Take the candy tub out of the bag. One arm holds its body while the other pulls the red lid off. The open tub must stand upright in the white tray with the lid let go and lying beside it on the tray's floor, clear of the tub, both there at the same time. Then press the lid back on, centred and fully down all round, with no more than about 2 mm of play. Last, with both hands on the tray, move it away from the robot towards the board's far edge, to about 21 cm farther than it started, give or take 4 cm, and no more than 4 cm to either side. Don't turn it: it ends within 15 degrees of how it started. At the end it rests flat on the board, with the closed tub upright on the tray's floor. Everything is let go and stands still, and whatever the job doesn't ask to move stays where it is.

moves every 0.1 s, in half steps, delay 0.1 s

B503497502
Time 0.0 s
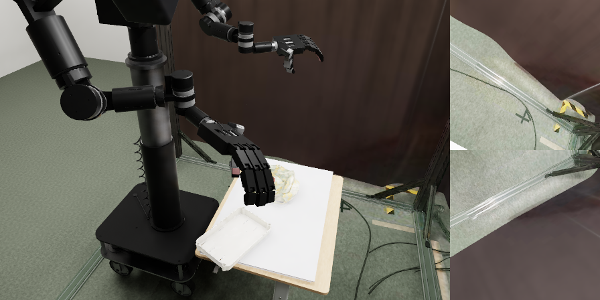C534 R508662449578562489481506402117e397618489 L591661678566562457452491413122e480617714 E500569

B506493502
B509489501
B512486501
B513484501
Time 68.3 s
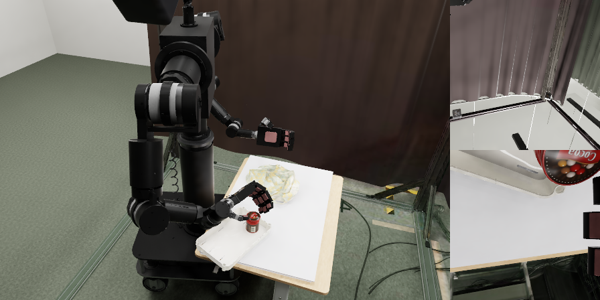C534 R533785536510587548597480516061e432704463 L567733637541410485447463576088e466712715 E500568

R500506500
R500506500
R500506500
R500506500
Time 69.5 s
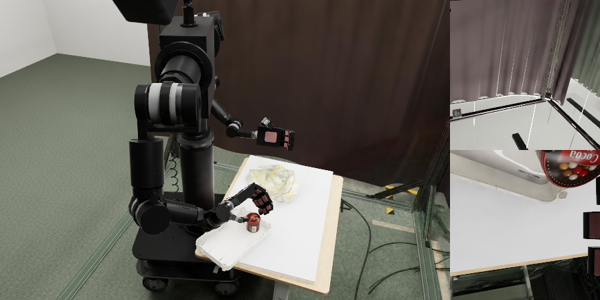C534 R533788536510587549597480516061e432705464 L567733637541410485447463576088e466712715 E500568

hold
hold
hold
hold
R498500498500500498528
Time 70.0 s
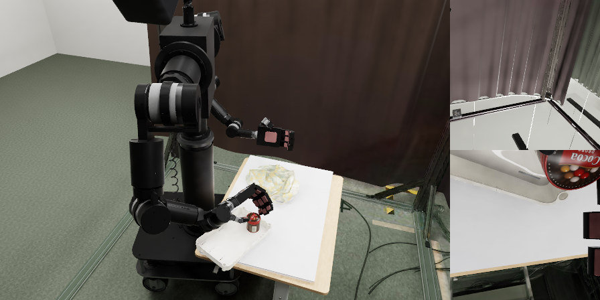C534 R533788536510587549597480516061e433705465 L567733637541410485447463576088e466712715 E500568

R498500498500500498528
R496502498500500500509
hold
hold
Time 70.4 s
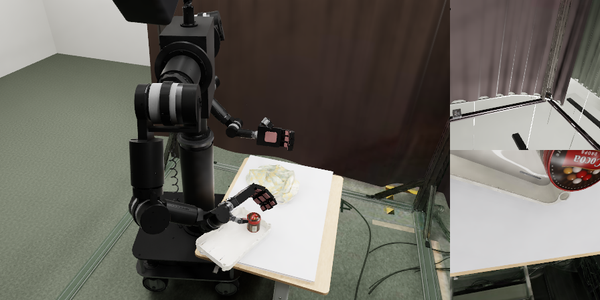C534 R532788536510587549597480516089e432705465 L567733637541410485447463576088e466712715 E500568

hold
hold
hold
hold
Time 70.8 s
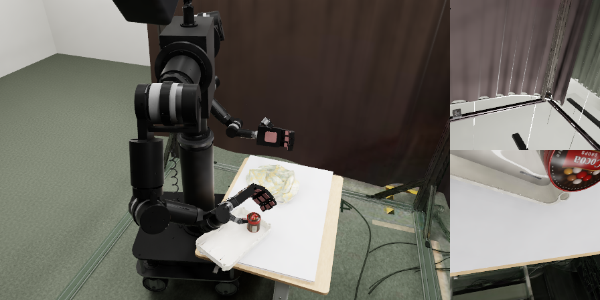C534 R532788536510587548597480516088e432705465 L567733637541410485447463576088e466712715 E500568

R500488500
R500476500
R498474500
R498474500
R500484500
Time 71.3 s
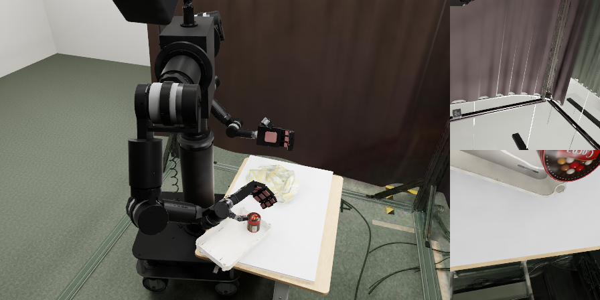C534 R532783536510587549597480516088e431704462 L567733637541410485447463576088e466712715 E500568

R500484500
R500478500
R500474498
R500472498
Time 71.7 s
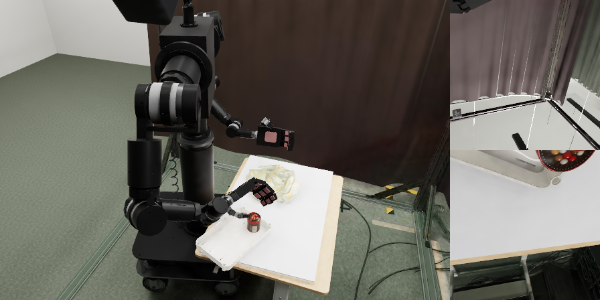C534 R532779536510587549597480516088e430702459 L567733637541410485447463576088e466712715 E500568

R498484500
hold
hold
hold
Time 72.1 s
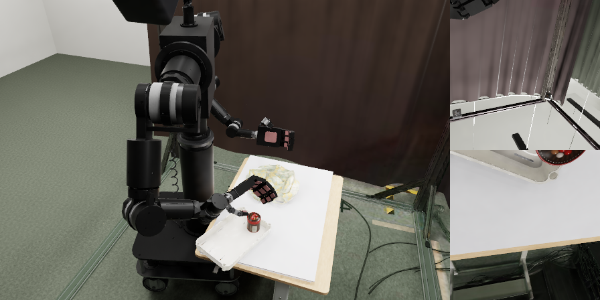C534 R532776536510587548597480516088e429701457 L567733637541410485447463576088e466712714 E500568

hold
B498496497
B496491494
B494487492
B492483491
B491482489
B490481488
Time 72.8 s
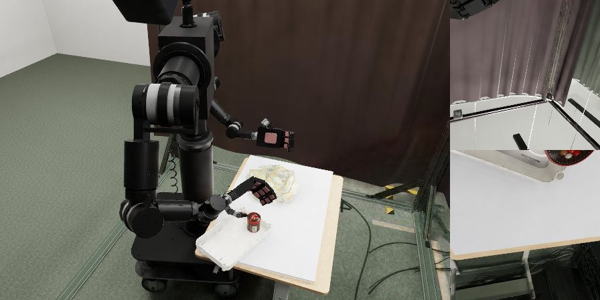C534 R530776533511587548597479515088e427701455 L566733634541410484448463577088e466712712 E500568

B489481487
B489481487
B489481487
B489481487
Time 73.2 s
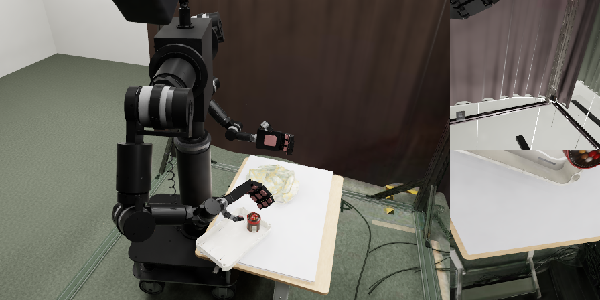C534 R527776527512587548597479513088e422701451 L564733627541410484450463578088e466712708 E500568

B489481487
B489481487
B489481488
B489481488
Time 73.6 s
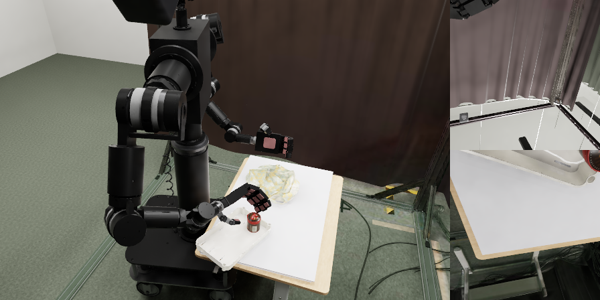C534 R522776521513587548597479511088e416701448 L562733621541410483451463579088e466712703 E500568

B489481487
B489481487
B489481487
B489481487
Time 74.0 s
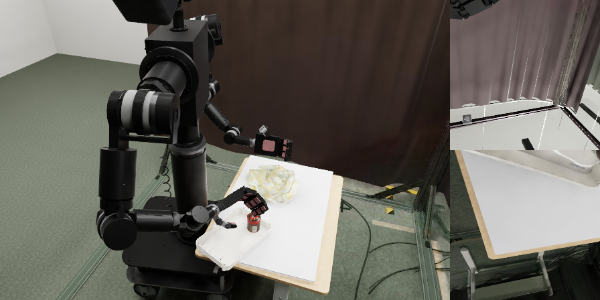C534 R518776516514587548597479509088e410701445 L560733615540410482453463580088e465712699 E500568

B490481487
B490480487
B490480487
B489480487
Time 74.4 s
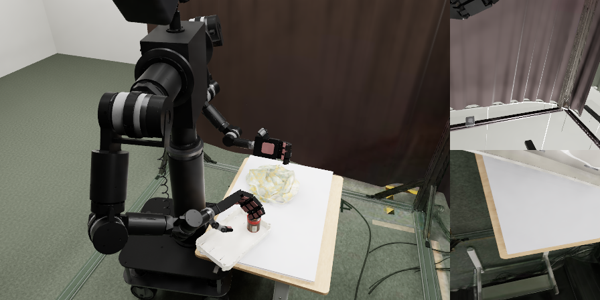C534 R514776510515587547598479507088e405701441 L558733608540410481454463581088e465712694 E500568

B489481487
B489481487
B489481488
B489481487
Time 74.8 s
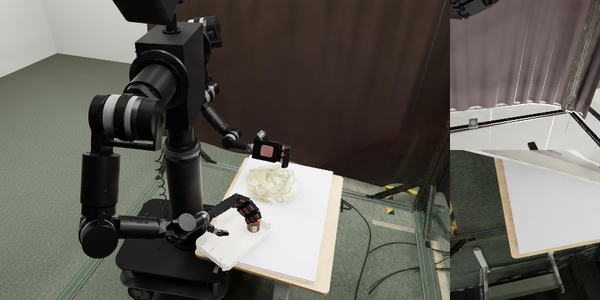C534 R509776504516587547598479505088e398701438 L555733601539410480456463582088e464712689 E500568

B489481488
B489481487
B489481487
B489481487
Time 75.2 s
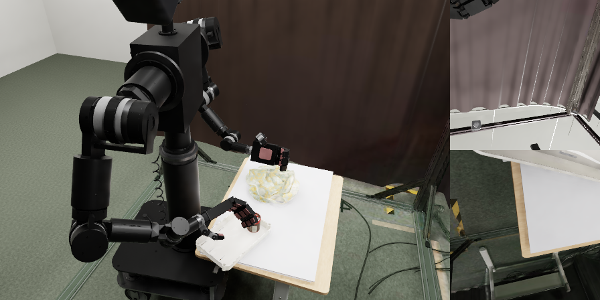C534 R505776499517587547598479503088e393701435 L553733596539410479458463583088e464712685 E500568

B489481487
B489480487
B489480487
B489480487
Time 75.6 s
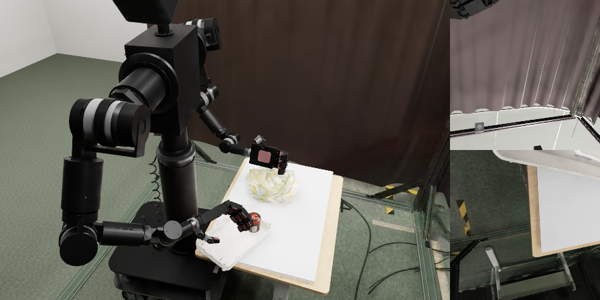C534 R500776494518587546598479501088e387701432 L550733589539410479460463584088e463712681 E500568

B489480487
B489481487
B490481487
B490481487
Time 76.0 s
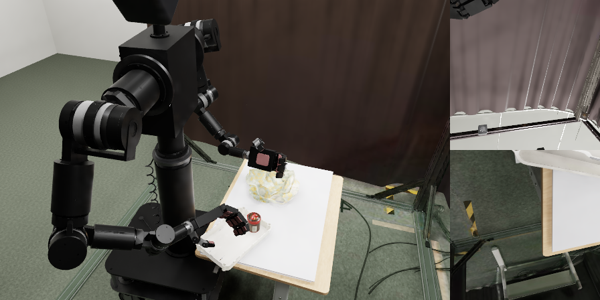C534 R496776489519587546598479499088e381701429 L548733583538410478461463584088e462712676 E500568

B490481487
B489481487
B489481488
B489481488
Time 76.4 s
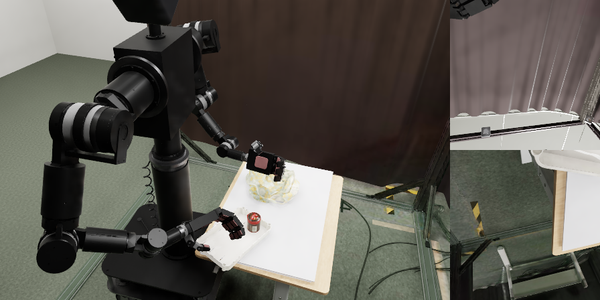C534 R491776484520587546598479497088e375701427 L545733577538410477463463585088e461712672 E500568

B489480487
B489480487
B492485490
B494489493
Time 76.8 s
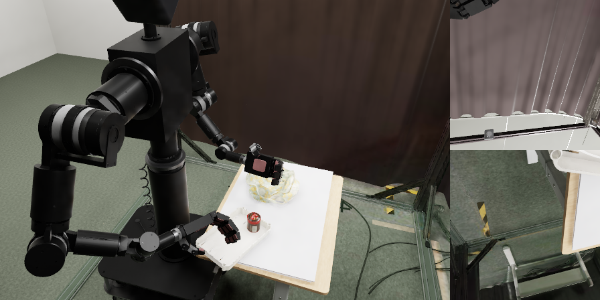C534 R485776478521587545598479495088e369701424 L541733570537410476465463586088e460712668 E500568

B496494496
hold
hold
hold
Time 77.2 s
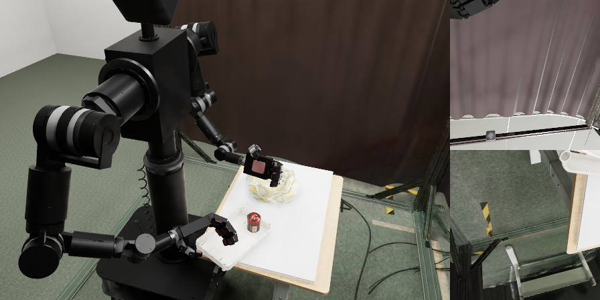C534 R484776477521587545598479494088e367701423 L540733568537410476465463586088e459712666 E500568

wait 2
R500502500502500501500e501500498
R494506502506500505500e501500496
R487512504509500510500e500500494
R479516508513498515500e502498491
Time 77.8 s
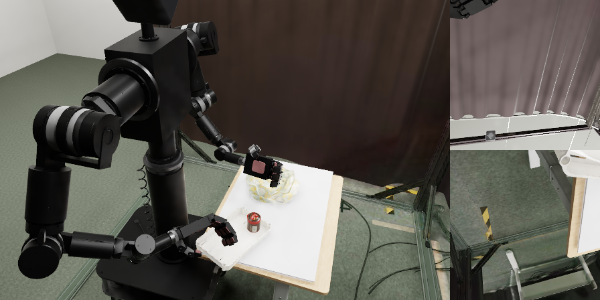C534 R483777477518586548598483494088e366701422 L540733568537410476465463586088e459712666 E500568

R475516507516498518500e500498487
R471518508517500522500e502496485
R467518510520500525500e501496483
R463516509521500527500e501496483
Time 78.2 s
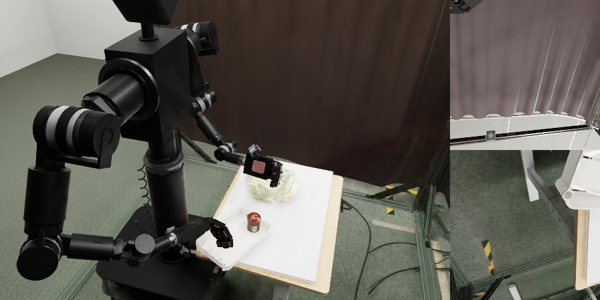C534 R477781480505581559600499493088e367700420 L540733568537410476465463586088e460712666 E500568

R460516507521502527500e501494483
R459514508521502529500e501494483
R459510508521502529500e501494483
R462506505519502528500e501494483
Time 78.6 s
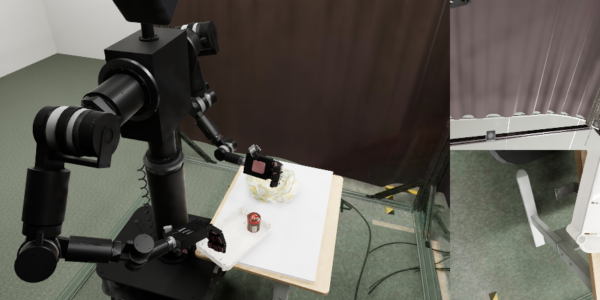C534 R468784482489569572597523493088e367699416 L540733568537410476465463586088e460712666 E500568

R464506504519502528500e501494483
R468502503516504525500e502496485
R471500502513504521500e500496487
R478500502511502516500e501496489
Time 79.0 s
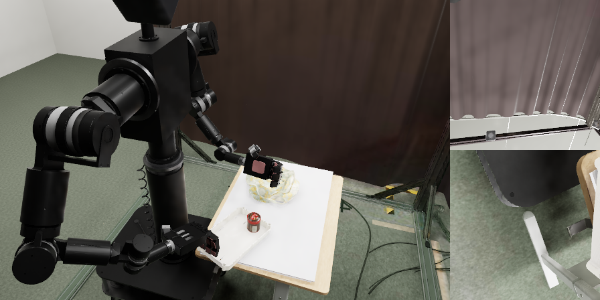C534 R460784483478555580590543495088e367698413 L540733568537410476466463586088e460712666 E500568

R484500503508502512500e502498493
R490500501505502509500e501500496
Re501500498
hold
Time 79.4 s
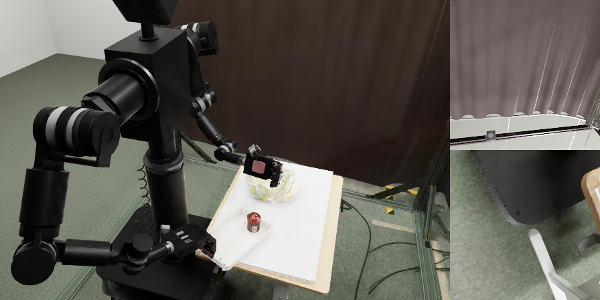C534 R457784483475549583587550496088e367697412 L540733568537410476466463586088e460712666 E500568

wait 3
L495500497499502498500e502500499
L482502489503506497500e499500502
L466506477508510493500e493500506
L449508469514514490500e490500509
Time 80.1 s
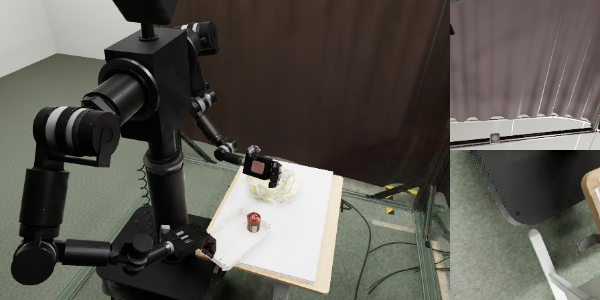C534 R457784483475549583586550496088e367697412 L538733566534410473467462586088e459712666 E500568

L432510462519520486500e487500512
L419516459522522483500e485500513
L409524460523524479500e483500513
L397530462526528476500e484498515
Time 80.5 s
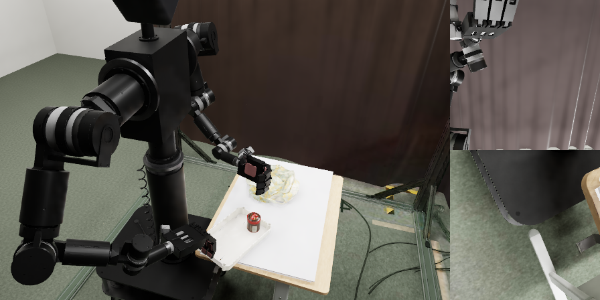C534 R457784483475549583586550496088e367697412 L522736558518412456475452584088e456712669 E500568

L390538466529528473500e478498519
L386544473531528470500e477496521
L385552484532530468500e475496522
L390560495533530463500e475496522
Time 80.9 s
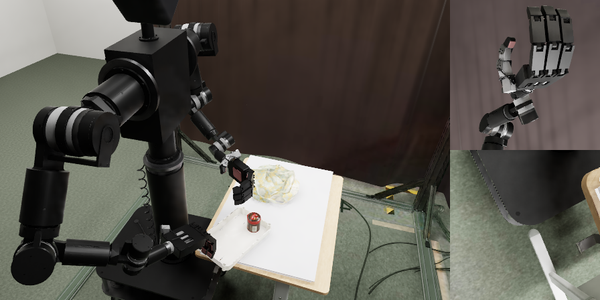C534 R457784483475549583586550496088e367697412 L498745551488424436481439577088e452711673 E500568

L399564505534528459500e475494522
L408566514534526459500e474494524
L421568523533524457500e474492524
L436566529531524456500e475492522
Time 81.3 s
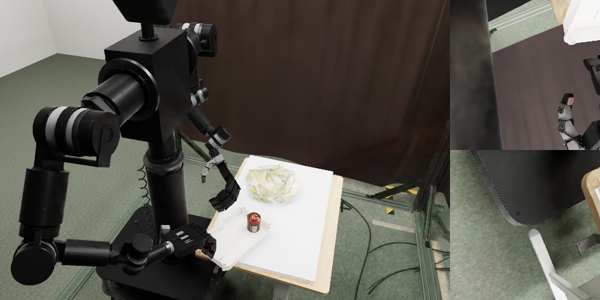C534 R457784483475549583586550496088e367697412 L475761553450456425473426562088e446709678 E500568

L450562536531522456500e475492522
L466556539528518454500e475492522
L480548539524518455500e477492521
L493540540523516458500e480492518
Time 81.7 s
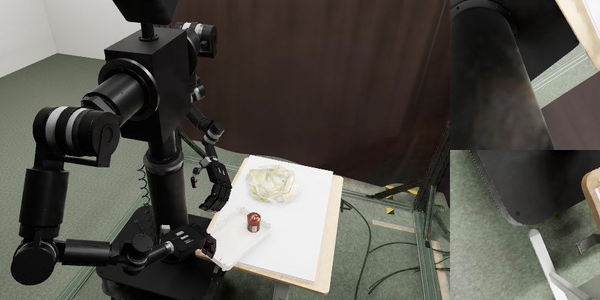C534 R457784483475549583586550496088e367697412 L468772560432489428457426552088e441707682 E500568

L503534539522512460500e480492518
L508526535518510463500e482492516
L511516530513510467500e485494513
L514510525511508474500e489494512
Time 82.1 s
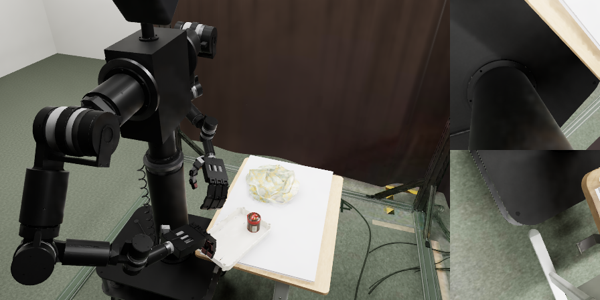C534 R457784483475549583586550496088e367697412 L469779568427521435441434546088e437706686 E500568

L514508521510506478500e490496509
L510504514508504483500e493496506
L506502507503502491500e495498504
Le498500501
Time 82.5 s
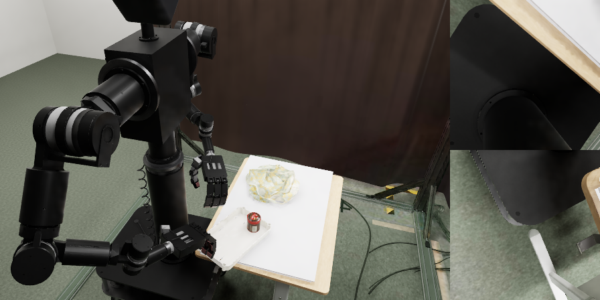C534 R457784483475549583586550496088e367697412 L472780572428535440433440544088e436705687 E500568

hold
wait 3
R500512500 L497512497
R500524500 L493522492
R500526500 L493524490
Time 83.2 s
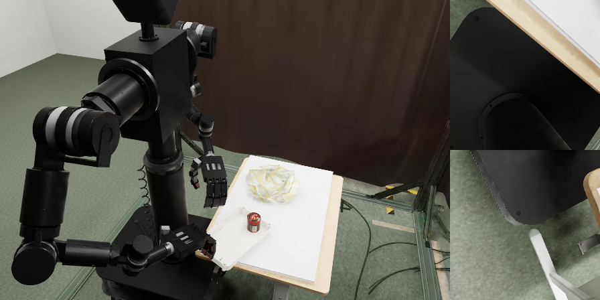C534 R457787483475549583586550496088e367698413 L471782571429536440433441544088e436705687 E500568

R500524500 L493524490
R500524500 L493526490
R500526500 L493526490
R498526501 L492524488
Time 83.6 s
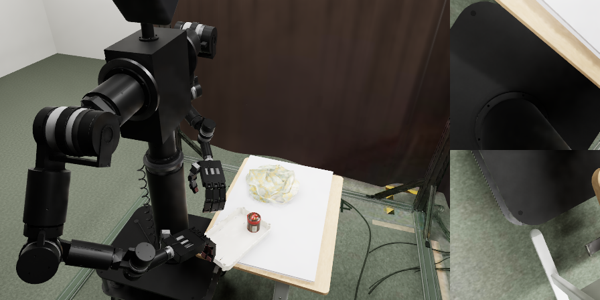C534 R456791483475549583586550496088e369700416 L470787570429536440433441544088e437706684 E500568

R499524502 L495522489
R509516508 L507516488
R519510513 L516512485
R521510515 L522510481
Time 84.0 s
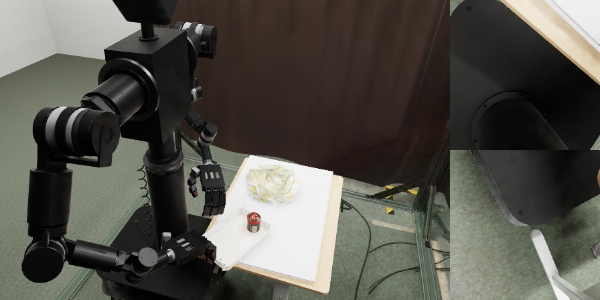C534 R457795484475549583586550496088e371702418 L470791567428536440433441544088e438707680 E500568

R521510515 L522510483
R513506509 L514506490
R514502498 L517502493
R522502491 L522500491
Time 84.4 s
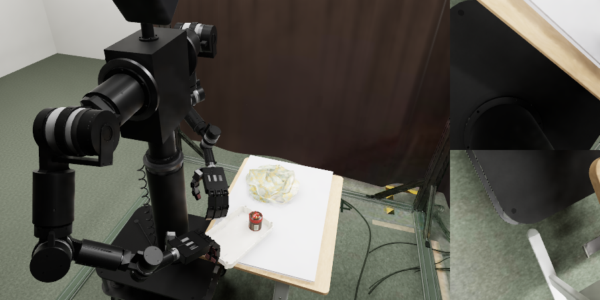C534 R461797486475549584586550496088e374704420 L474793564428536440433441544088e442709677 E500568

R526502490 L526500490
R527500492 L526502490
R527500492 L528502490
R528500490 L528500490
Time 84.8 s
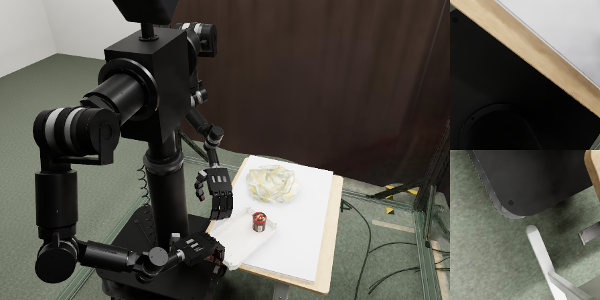C534 R466797484475549584586550496088e378704419 L479793562428536440433440544088e446710675 E500568

R526502490 L526500490
R524502491 L525502493
R526500490 L527502492
R528500490 L528500490
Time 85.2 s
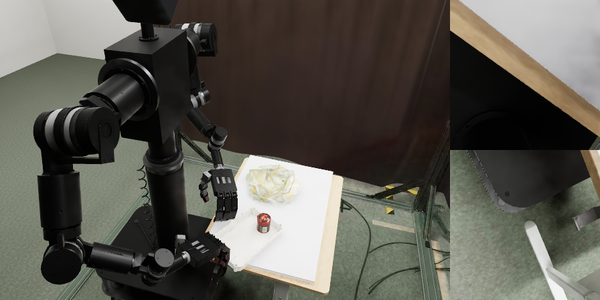C534 R472797482475549584586550496088e383705419 L484793560428536440433440544088e450711673 E500568

R527500492 L528500490
R527500492 L526500490
R526502490 L526500490
R526502490 L524502491
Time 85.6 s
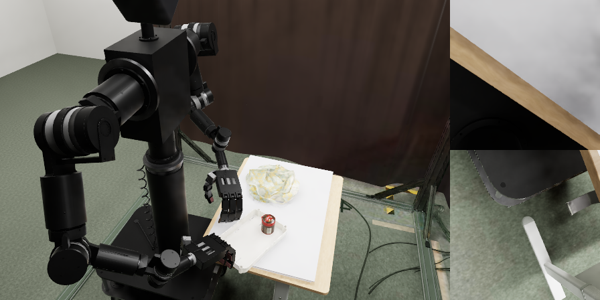C534 R477797480475549583586550496088e388706418 L490792558428536440433440544088e454711671 E500568

R527500492 L526502490
R527500492 L528500490
R526500490 L528500490
R526500490 L526500490
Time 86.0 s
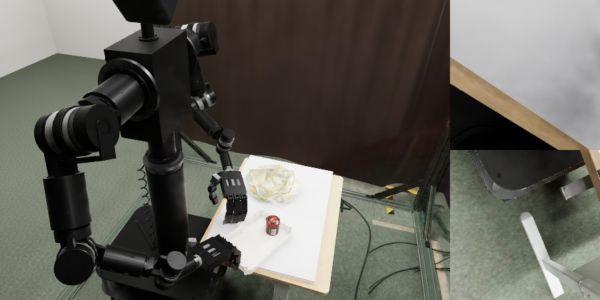C534 R483797478475549583586550496088e392707418 L495793556428536440433440544088e458712668 E500568

R526502490 L526500490
R528502490 L529502492
R527500492 L527500492
R525500493 L526500490
